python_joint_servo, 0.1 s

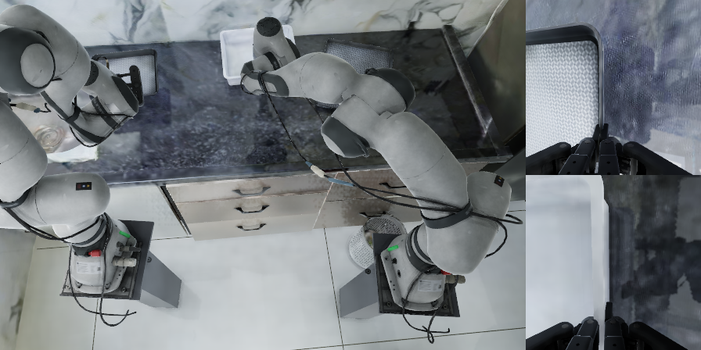R joints 56 59 -24 -75 17 144 112, 650 11 43, 29 3 -96, -94 -16 -29, 5. L joints 12 11 -23 -156 -51 199 120, 484 484 102, 46 9 -88, -87 -18 -47, 4. Camera -280 -11 1125, 44 1 -90, 5 -100 1
right.servo_j([0.977, 1.023, -0.426, -1.310, 0.299, 2.510, 1.957])
right.gripper.move(0.005)
left.servo_j([0.202, 0.184, -0.403, -2.726, -0.889, 3.468, 2.094])
left.gripper.move(0.004)

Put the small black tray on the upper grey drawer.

right.servo_j([0.955, 1.046, -0.415, -1.268, 0.315, 2.484, 1.969])
right.gripper.move(0.000)
left.servo_j([0.201, 0.184, -0.400, -2.722, -0.890, 3.466, 2.097])
left.gripper.move(0.000)
